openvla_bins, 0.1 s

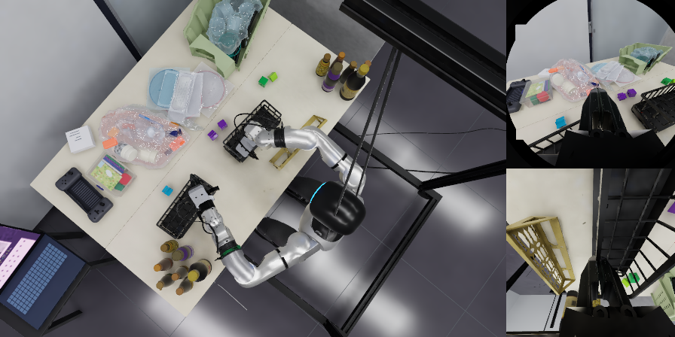R 28 -117 1349, 13 4 99, -73 -67 12, 2. L -202 28 1212, -46 -82 34, 88 -46 7, 0. Camera 1410, 0 -16 -99

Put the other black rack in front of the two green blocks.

128 128 128 128 128 128 0 128 128 128 128 128 128 0
